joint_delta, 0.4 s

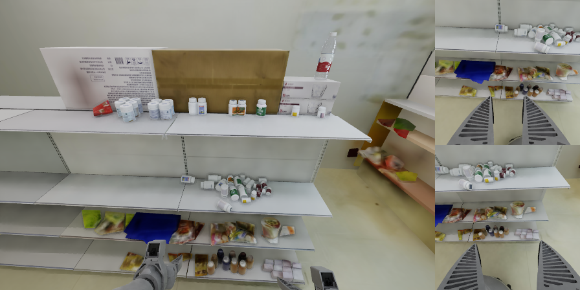R joints -100 0 6 -135 2 -44 5, 351 -258 130, 67 1 -74, -1 -100 -2, 119. L joints 90 -2 5 -140 1 58 3, 405 194 167, 67 -2 -74, -1 -100 2, 61. Base. Camera 59 24 855, 86 0 -50, 0 -100 0

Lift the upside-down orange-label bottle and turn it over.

L500500500500500500500501 B519498502
